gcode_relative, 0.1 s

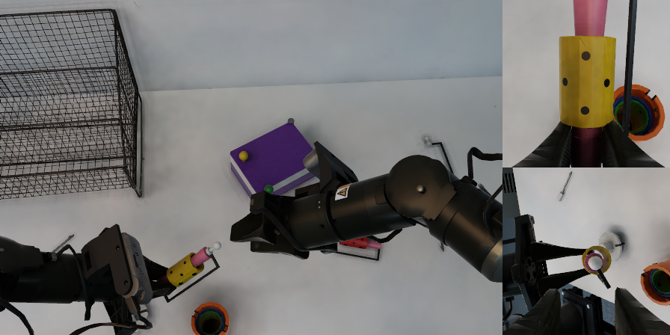R 227 -18 231, 9 76 -64, -9 -64 -76, 31. L 206 104 133, 11 -71 -69, -96 -27 12, 16. Camera 10 -6 783, 49 -3 -87, -6 -100 0

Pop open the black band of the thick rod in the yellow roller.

T1 G91 G1 X0.2 Y0.4 Z0.2 A0.0 B-0.1 C0.2 S30.5
T2 G91 G1 X0.0 Y0.0 Z0.0 A0.0 B0.0 C0.2 S0.0
